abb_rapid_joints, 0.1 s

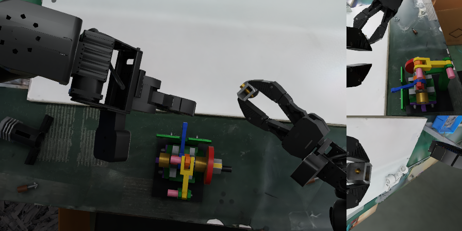R joints -151 -143 169 -131 3 -6 40, 404 -138 176, 61 74 -26, 70 -36 62, 40. L joints -132 44 -125 -118 2 -29 -33, 343 0 241, 6 -59 -80, 16 80 -58, 24. Camera 203 9 893, 18 2 -98, 9 -100 0
T_ROB_R: MoveAbsJ [-151.3,-143.1,169.5,-131.4,2.6,-6.0,40.1], vmax, fine, tool0;
T_ROB_R: g_MoveTo 39.6;
T_ROB_L: MoveAbsJ [-132.1,44.1,-125.5,-117.7,2.4,-29.1,-32.6], vmax, fine, tool0;
T_ROB_L: g_MoveTo 23.9;

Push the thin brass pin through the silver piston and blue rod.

T_ROB_R: MoveAbsJ [-151.2,-143.0,169.3,-131.5,2.7,-6.0,40.0], vmax, fine, tool0;
T_ROB_R: g_MoveTo 0.0;
T_ROB_L: MoveAbsJ [-129.6,42.6,-124.6,-117.3,8.7,-20.7,-33.7], vmax, fine, tool0;
